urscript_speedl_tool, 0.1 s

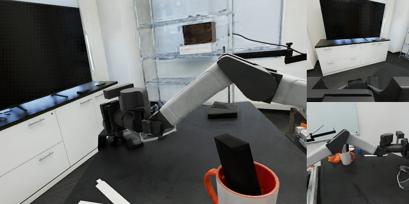R -183 257 668, -64 2 77, 77 -2 64, 48. Camera 338, -3 28 96, 99 12 0

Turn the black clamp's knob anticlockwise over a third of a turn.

speedl(in_tool([0.000, 0.001, 0.000, 0.70, 0.02, 0.01]), a=5)
rq_move(242)
